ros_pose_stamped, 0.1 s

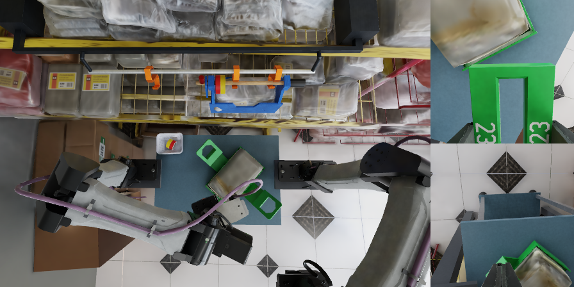R -252 -166 235, -19 11 -98, 2 99 11, 0. L -117 12 128, 4 -7 -100, -93 -38 -1, 45. Camera 0 -4 775, 13 2 -99, 1 -100 -2
right_pose: {position: {x: -0.2523, y: -0.1657, z: 0.2350}, orientation: {x: -0.005, y: -0.994, z: -0.057, w: 0.094}}
right_gripper: {position: 0.0000}
left_pose: {position: {x: -0.1173, y: 0.0118, z: 0.1279}, orientation: {x: 0.830, y: -0.557, z: 0.036, w: 0.021}}
left_gripper: {position: 0.0454}

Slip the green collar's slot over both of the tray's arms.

right_pose: {position: {x: -0.2524, y: -0.1658, z: 0.2350}, orientation: {x: -0.005, y: -0.994, z: -0.056, w: 0.094}}
left_pose: {position: {x: -0.1293, y: 0.0315, z: 0.1505}, orientation: {x: 0.922, y: -0.375, z: 0.088, w: 0.031}}
left_gripper: {position: 0.0000}
